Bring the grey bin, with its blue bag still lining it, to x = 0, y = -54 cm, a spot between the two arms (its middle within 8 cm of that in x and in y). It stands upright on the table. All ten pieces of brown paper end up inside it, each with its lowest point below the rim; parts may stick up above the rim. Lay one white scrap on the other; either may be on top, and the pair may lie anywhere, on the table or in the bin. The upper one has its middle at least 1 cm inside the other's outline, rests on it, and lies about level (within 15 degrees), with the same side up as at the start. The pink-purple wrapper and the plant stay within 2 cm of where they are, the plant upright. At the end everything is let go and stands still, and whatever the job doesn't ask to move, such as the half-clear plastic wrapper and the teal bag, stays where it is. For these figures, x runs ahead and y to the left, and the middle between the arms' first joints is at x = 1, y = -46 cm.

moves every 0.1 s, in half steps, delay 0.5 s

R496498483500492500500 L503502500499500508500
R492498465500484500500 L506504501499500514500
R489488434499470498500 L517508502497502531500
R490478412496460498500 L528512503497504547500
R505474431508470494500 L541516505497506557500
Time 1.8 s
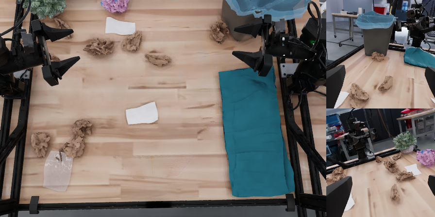C576 R545669341401504515515523596080 L438668339595504532532495405080

R519478461522484492500 L546520506496506561500
R538476489547496487500 L556520508495508563500
R549476506563500482500 L562522509495510563500
R555478529573508469500 L570524510497512562494
R557478547573514460500 L576524510496514561494
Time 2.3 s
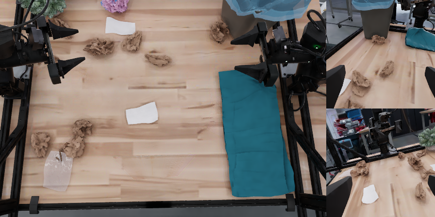C576 R544665327400505491493523597080 L443670340590533529530503405080

R558480564564518449500 L583522512496516558493
R556484573555520441500 L584524514493518555500
R555484579539518437500 L583524512494518549494
R557486585528516433500 L581522511494518544500
R558486589512508436500 L580520512495518535494
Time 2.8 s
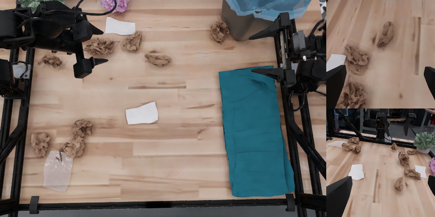C576 R554660329403525500494479598080 L458677341564574521518511402077

R556486586499498439500 L578520513496518529500
R552486582489492455500 L569518511498516523500
R546488571486486467500 L562516509498514517500
R534492550488490482500 L541510505498508510500
R520496530492490491500 L525506505499506506500
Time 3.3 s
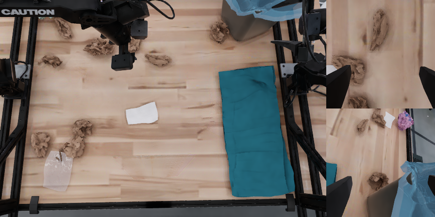C576 R571655351435570531484448584080 L480684344526596508496510401067

R509498514497496497500 L511504501
R501500504 L504502502
hold
hold
hold
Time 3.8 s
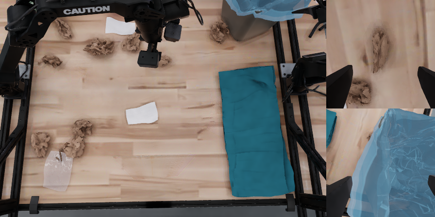C576 R580653367454587517465464587080 L493688346514599504485506401065

hold
R500520503491500495500 L500518503498500504500
R499542506484500490500 L502534506496502508500
R498570507474500485500 L503574510496506517500
R498586507468500483500 L505602512495510522500
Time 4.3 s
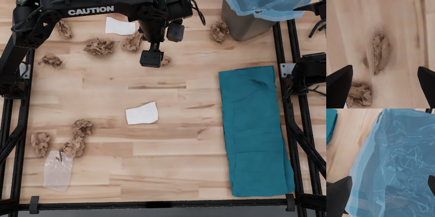C576 R580653368454587517463464586080 L494688346513599504484506401065

R498570504474500485500 L504608507497508518500
R498544504484500490500 L503596503499506511500
R498518501493500495460 L503562500
R500506500496500498460 L501540502
R500500500500500500460 L501516502
R500500500500500500460 L500506500
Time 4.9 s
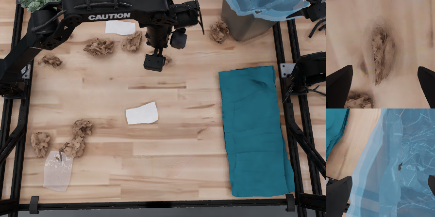C576 R580668369465594498460487591080 L494707348500600500479500402065

R502500499500500500464
R500500500500500500479
R500500500500500500490
R500500500500502500490
R500500500500500500490
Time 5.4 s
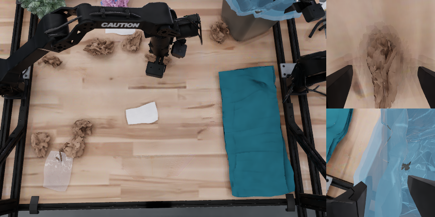C576 R580670369467594495460491591022 L494716348498600500478500403065

L500504500
L502508499
L502508499
L500508500
L500510500
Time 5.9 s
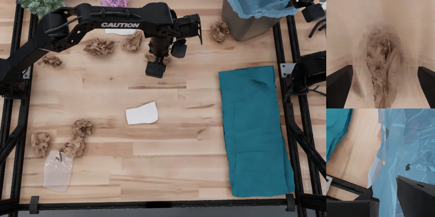C576 R580670369467594495460491591011 L494716348498600500478500403065

L500510500
L500510500
L500510500
L500500500
hold
hold
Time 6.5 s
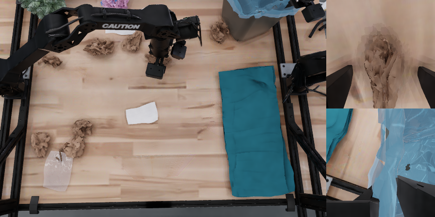C576 R580670369467594495460491591011 L494718348499600500477500403064

hold
L500498500500500500460
L500496500500500500460
L500498500500500500460
L500496500500500500468
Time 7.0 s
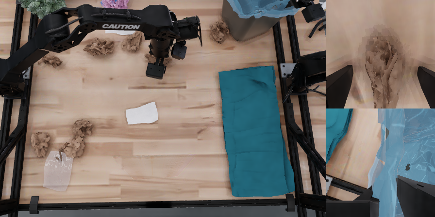C576 R580670369467594495460491591011 L494718348499600501477500403064

L500500500500500500479
L500498500500500500480
L500498500500500500480
R500488500504500502491 L502482499
R500478500507500505491 L500468500
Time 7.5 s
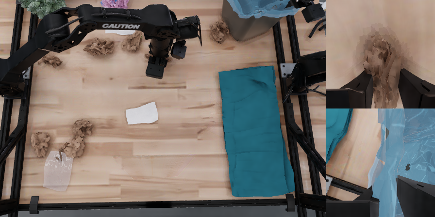C576 R580670369467594495460491591011 L494718348498600501478500403020

R498450501516500510491 L500434500501494494490
R497432500523500515491 L499410498501490489490
R486438483520498515491 L489396496503482485490
R476456465514494514491 L477398491503478485490
R459478438503488510491 L464402485501478486490
R447490420496486508491 L456404482499480486490
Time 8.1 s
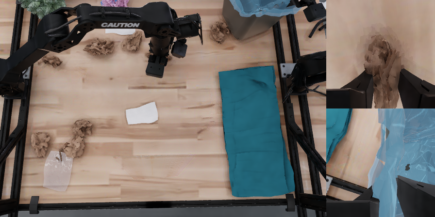C576 R580668369466594498461487591011 L494714348498600501478500403020

R439498408494486508491 L449408480499480486490
R438498406491486508491 L448410478499480486490
R440498409489486506491 L447412476497482484490
R443498412491486505491 L445412478499482483490
R443498412493486504491 L448418478498482481490
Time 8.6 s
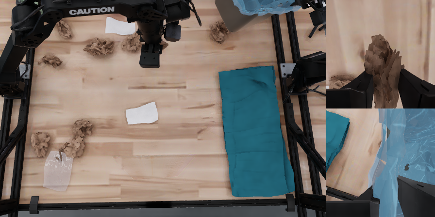C576 R572657358455589505457473586011 L489686346512599503495504400020

R442498411493486504491 L448422478498484481490
R438496406491484502491 L462442485499488486490
R437496404491484502491 L474462490500492490490
R435496403494484502491 L488486495
R434496404496486501491 L496496498
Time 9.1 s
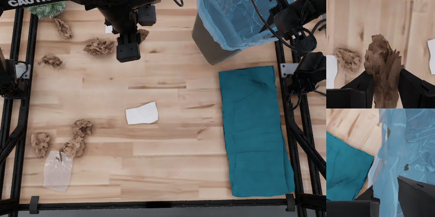C576 R559657338452587495449477583011 L478666341523597505510503401020

R440498412497488500491
R446500422497488500491
R463520445501492492491
R476542468504496483491
R490556485506498479491
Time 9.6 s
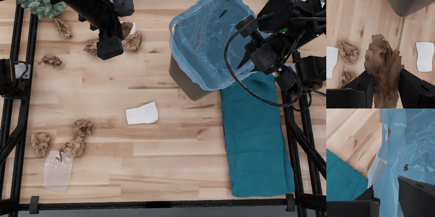C576 R542657311453586482437481575011 L471655338532594506518500402020

R496558495508498478491
R500542500507500484491
R500526500504500489491
R498510501
hold
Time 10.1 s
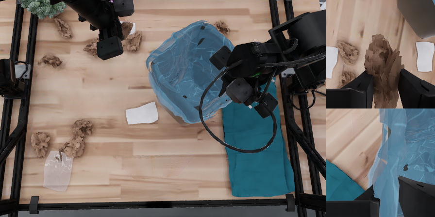C576 R533664299463591481431486571010 L471655338532594506518500402020

R500500500500500500540
R500500500500500500540
R499500498500500500540
R500500500500502500527
R499500498500500500514
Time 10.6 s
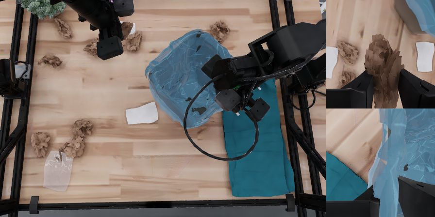C576 R533670299470594484430490571010 L471655338532594506518500402020

R500500500500500500506
hold
hold
hold
hold
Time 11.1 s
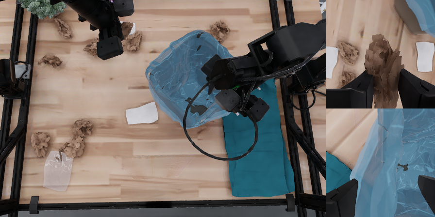C576 R533670299471594484430490571061 L471655338532594506518500402020

R500482500
R500468500
R501434502
R503412500503500500500
R505424512492518499500
R506452523477536498500
R514476567473558496500 L515492493501502494490
R522482599478568495500 L531486485500504490490
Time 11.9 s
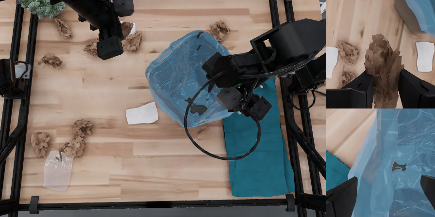C576 R533665299470594484430490571064 L471655338532594506518500402020

R528494622481578492500 L569472467498504478490
R528500625481580492500 L597462454497506468490
R527510623482582491507 L616458443495506463490
R528516622482582491507 L624460436495506463490
R527530620481580487508 L625478438496506467490
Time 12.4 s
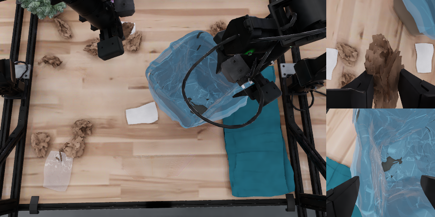C576 R536651311466592483459502591064 L474653337535593506517500401020

R524538623483580486500 L623494442496508470490
R516562617485572479506 L618532452502512477490
R507580609487562472500 L612560459509514485490
R499596599490548469505 L597578469512512490490
R494602593493542469500 L583582478512512493490
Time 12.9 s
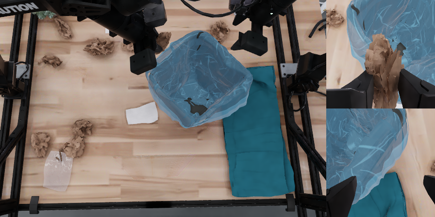C576 R543654342464593494529517594072 L502646323561580501511493401020

R491596577496532473500 L554560487509508495490
R491588567500526474500 L532540492506504498490
R491560546502516483500 L513516497503502497535
R496540529501512489500 L506506498502502499535
R499516514 L500500500500500500529
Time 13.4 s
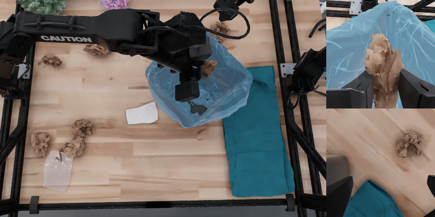C576 R545672366483598498572514568079 L526659314570571498501497400020

R499504506 L500498500500500500509
hold
hold
hold
hold
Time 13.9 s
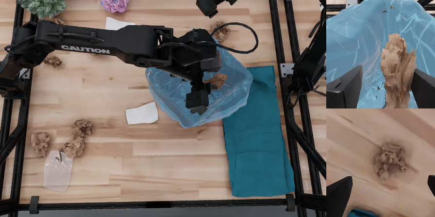C576 R543689378500600499584501555079 L532666313572570499498501400053

hold
R505518496500494500500 L489484499498498501500
R509534495500486500500 L476476496
R516576492500472500500 L442450486495494507500
R518604490500460500500 L410436476490490510500
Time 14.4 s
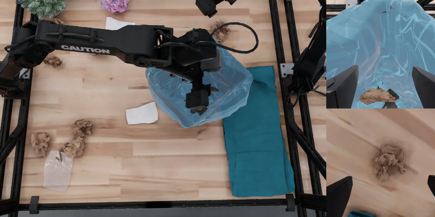C576 R543688378499600499584501555079 L532666313571570499498501400053

R511608491500468500500 L384442463489484515500
R503594497500484500500 L373458457490482519500
R500564500 L367484452491484523500
R500542500 L364498452491486523500
R500518500500500500460 L366526450488482526509
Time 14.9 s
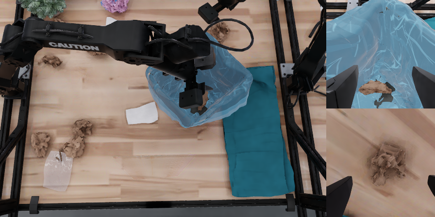C576 R546702377499600499573501568079 L521657310568573499502498400053

R500506500500500500460 L370546452483478530509
R500502500500500500460 L375566453480476535512
R500502500500500500460 L381576453480474535507
R502500499500500500460 L384582453481472537510
R502500499500500500460 L385582452484472537507
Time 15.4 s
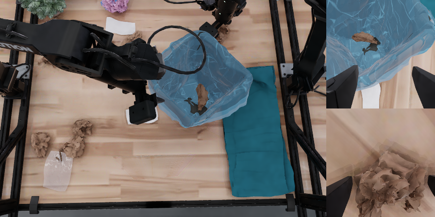C576 R547716377499600499569501573068 L489652298553585502518491402056

L385582455489470537510
L383584456494470536506
L393576461497474534500
L403570464499478530500
L431548474501486520500
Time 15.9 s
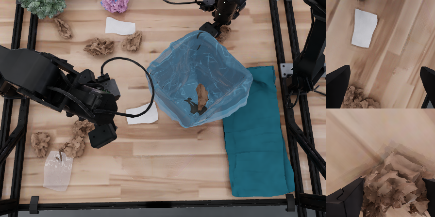C576 R547717377500600499569501573051 L458670287525597498544487411073

L456532484503490513500
L482512494501496504500
L493506498
hold
hold
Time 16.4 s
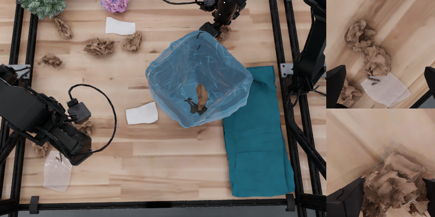C576 R547717377499600499569501573051 L433687278500600500564500423079

hold
R500482500 L496518498498498501500
R499466498 L493536495500494503500
R499424498501502507490 L490574490500486503500
R499390496503504513490 L487606487500478500500
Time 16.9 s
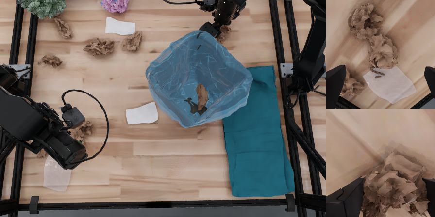C576 R547717377499600499569501573051 L431689277498600500565502424079

R496368483505502522490 L491610492500482500500
R495366465505500525490 L497598497500490500500
R489368449506494526490 L502566499
R487372441509488526490 L500542500
R483380429512480524490 L502518499500500500460
R480384423513476523490 L498508501501500502460
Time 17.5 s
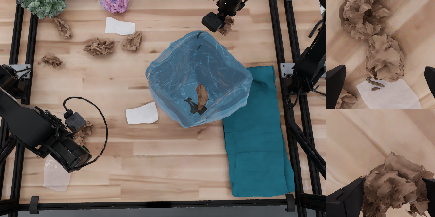C576 R546696376492600501569505572051 L429708275497600500574502433079

R472396409514468520490 L500500500500500500460
R463406401512462518490 L500500500500500500460
R451430390515454511490 L500500500500500500460
R443448384515448506490 L500500500500500500460
R440482386513450497490 L500500500500500500460
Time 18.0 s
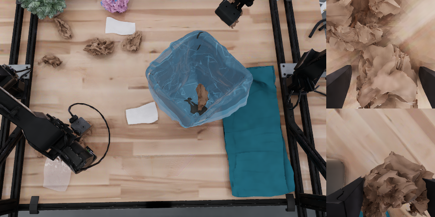C576 R542665360470595506557513581051 L428718275497600500574502433047

R439508395511456491490
R442548411510464481490
R446574425511472475490
R461596447505484472490
R473600458498494473490
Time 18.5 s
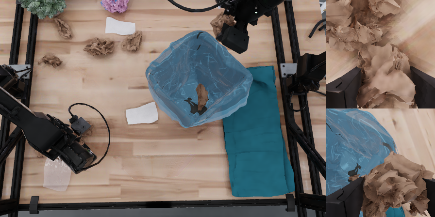C576 R530649333460592502520506598051 L428718276497600500574502433044

R487576477496502480490
R494550487494504487490
R498520494496502495529
R499508498499502498529
R500500500500502500525
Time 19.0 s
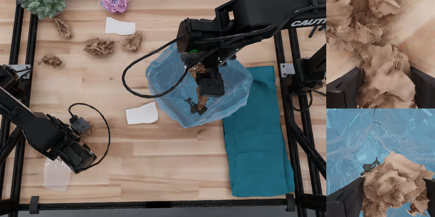C576 R518668317479598501499499600051 L428718276497600500574502433044

R500498500500500500507
hold
hold
hold
R497482500501504504500 L499482493
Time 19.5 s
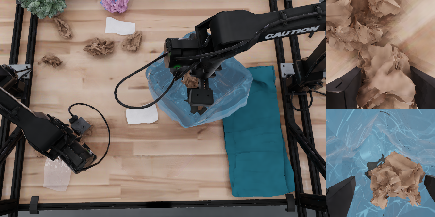C576 R518674315485599499501502600075 L428718276497600500574502433044

R496466501504506507500 L499466486
R490428510503510516500 L503438479497518497490
R487400519500514526500 L511418475496532493490
R474404537498516525500 L545402494496538485490
R464424551494514521500 L574400517495536478490
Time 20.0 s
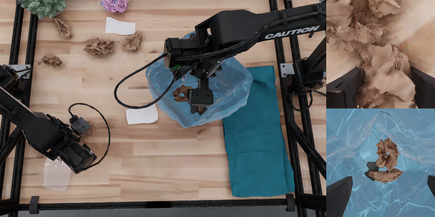C576 R517673315484599499502501600079 L429717275497600500574502433044

R447460575487510513500 L598398533496530473490
R433484592483506511500 L602400538499524470490
R425516604481498508500 L605400543500520469490
R422532606482490510500 L605400546503520466490
R426554602489474509500 L605402546508520465490
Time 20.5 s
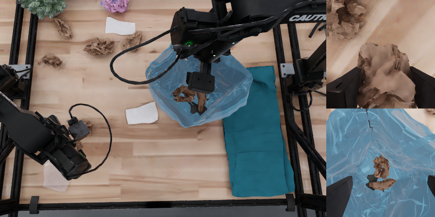C576 R512653321467594502513503599079 L437697273505600496557494418044

R430568597498462510500 L604404547510520465490
R438584585512444511500 L606406550512520464490
R444588577523432515500 L609408550512518464490
R458588558531426516500 L614420553516516466490
R469582547536424515500 L618430558517514468490
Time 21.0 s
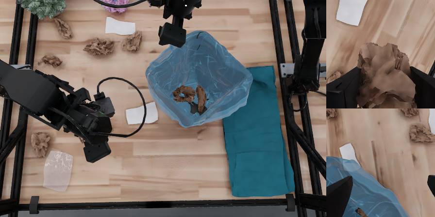C576 R494658347460591486508519598079 L463672282531595493536481409044

R479572531536428512500 L623460561518514472490
R484564524532436510500 L629478565517512473490
R490542516522456508500 L629516559516512482490
R495528509514472504500 L624542556517514486490
R498510504507488502500 L609562545515512490490
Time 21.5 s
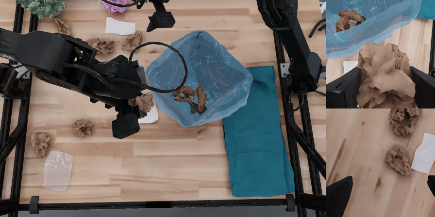C576 R482680365461589479452500588079 L491652295557582495516484403044

R500504503 L596568535515512490490
L565550522509508492490
L541536512505506496490
L518514503502502499534
L507502502502500499534
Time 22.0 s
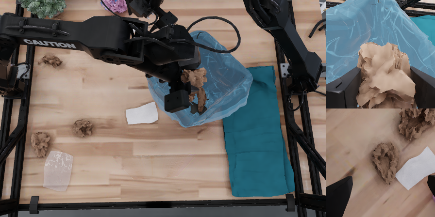C576 R480690369463591480424483563079 L522658310569573499502496400044

L500500500502500499530
L500498500500500500511
hold
hold
hold
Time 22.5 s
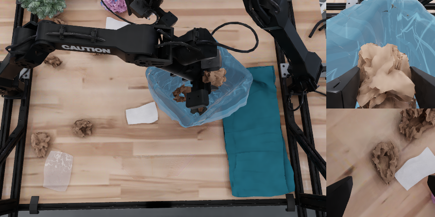C576 R480690369463591480424483563079 L532666313571571499498500400066

hold
hold
hold
hold
hold
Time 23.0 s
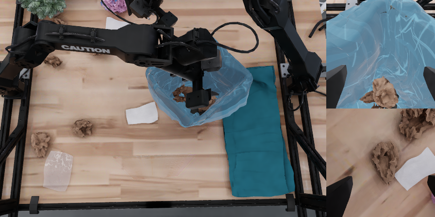C576 R480690369463591480424483563079 L532666313571571499498500400077

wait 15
R497520503493504498500 L489488496500502500500
R495538507486508499500 L478474492498504501500
R486574501470514499500 L445450483497508505500
R476600499459520500500 L417434475496512508500
R466600481467514501500 L390444464503518513500
R460586468480508501500 L377460454508524516500
R466554471491502502500 L369488448521534522500
R479536484 L367506449529542523500
R492514496500500500460 L368524451532550523500
R497504500500500500460 L370536452532552526500
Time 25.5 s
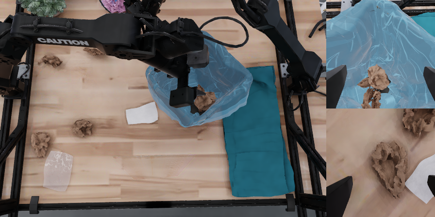C576 R476709368460584464434500575079 L517654308567574493491499400077

R499500498500500500460 L371546454530554527500
R500500500500500500460 L372552455527554530500
R500500500500500500464 L375558455524558529500
R500500500500500500466 L373560457521560529500
R500500500500500500466 L373562457520564527500
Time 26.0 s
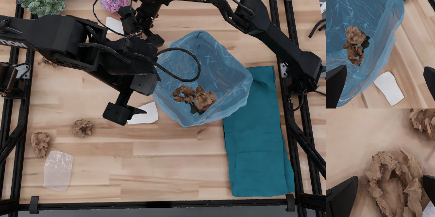C576 R471717364459583462434502575058 L486654296550586489457513411077

R500500500500500500466 L375560458519566529500
L376560460519570529500
L374560461517574527500
L373558462514578527500
L374556464514580527500
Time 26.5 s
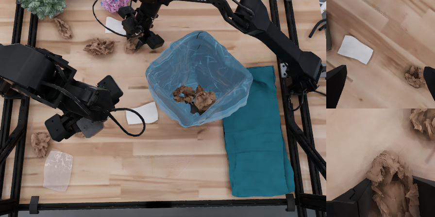C576 R471717364460583462433502575036 L451668284519598491414512451077

L385550468512576524500
L399546472509568521500
L432532481506548513500
L457520489504530507500
L482508494500512503500
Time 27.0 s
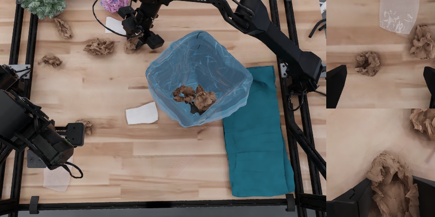C576 R471717364460583462433502575036 L419682275492600501402491515077

L493504498
hold
hold
hold
hold
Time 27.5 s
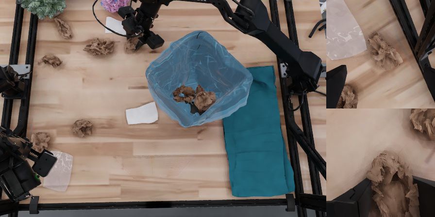C576 R471717364460583462433502575036 L403689271483598511416480550077

R508486506 L500510513498490501490
R517472514 L500522526497480503490
R530442524496518493490 L500544544491458508494
R541422531490534485490 L500560557484442508500
R546394511484552477490 L498560541477442506500
R545380491482560476490 L494552518474450503500
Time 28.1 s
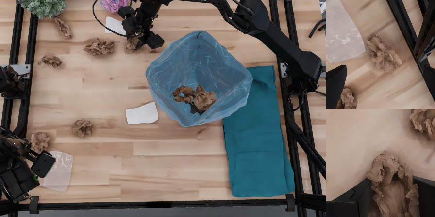C576 R471717364460583462434502575036 L403690271483598510415480549075

R540372467488558479490 L490554498483472501500
R540370454492552484490 L487564490493490501500
R544376443500538490490 L488552489
R546380433505528496490 L491536492
R553390425513518500490 L495516497501500502460
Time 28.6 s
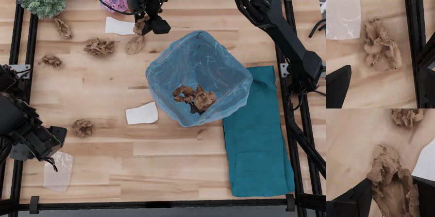C576 R480698368460585467456514589035 L402701280478597490403480516068

R557400419517514502490 L496506501501500502460
R567422406517508502490 L500500500500500500460
R574440398514506499490 L500500500500500500464
R577478395512502493490 L500500500500500500464
R575504396511498488490 L500500500500500500464
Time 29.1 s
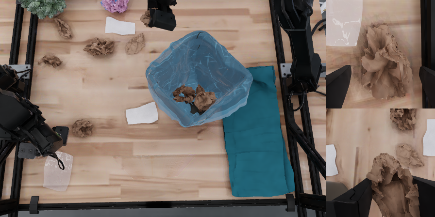C576 R491663353458589483494516598035 L400713279479596483402480509056

R564544414509498480490
R551570427507500474490
R535596451504504471490
R523608462500506469490
R513584481499508477490
